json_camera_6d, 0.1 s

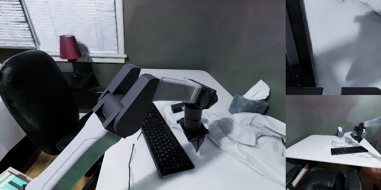R 203 206 543, 15 80 58, 97 -23 6, 0. Camera 507, 3 -86 -51
{"arm": {"position": [0.203, 0.206, 0.543], "rotation": [-0.182, -0.558, 0.810, 0.971, -0.231, 0.059], "gripper": 0.000}}

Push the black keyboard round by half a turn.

{"arm": {"position": [0.210, 0.200, 0.551], "rotation": [-0.272, -0.547, 0.792, 0.947, -0.296, 0.121], "gripper": 0.000}}
